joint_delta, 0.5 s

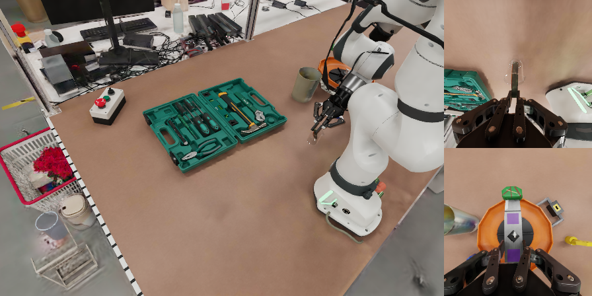R joints -1 17 59 -126 -41 136 88, 343 -65 170, 25 -2 -97, -5 -100 0, 44. L joints 71 6 -124 -159 32 119 12, 207 393 92, 0 62 -79, -100 0 0, 15. Camera -51 1145 757, 46 -46 -76, -63 -77 8

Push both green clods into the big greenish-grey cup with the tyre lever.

R500500500500500500500460 L550689456508567319463485
